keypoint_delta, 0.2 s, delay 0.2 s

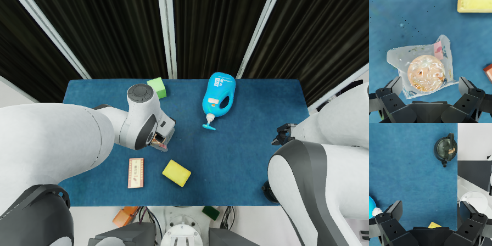R 258 534 118, -1 100 0, -6 0 -100, 85. L -118 780 278, -1 100 -1, -54 -1 -84, 85. Camera 835, 0 92 39, 100 0 0

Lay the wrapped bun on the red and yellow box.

L500505504499500495504500503
